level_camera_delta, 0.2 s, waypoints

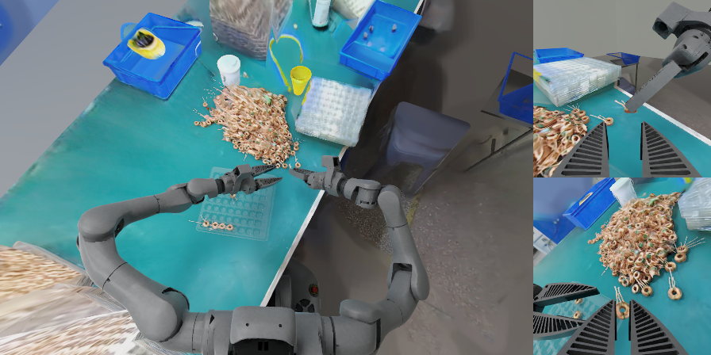R 125 1043 517, -64 57 52, 76 52 38, 18. L 51 1042 505, 86 35 38, 41 0 -91, 48. Camera 1143, 1 91 42, 100 -1 0

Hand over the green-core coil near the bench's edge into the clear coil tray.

R481493510497504506487 L500499501500499499502
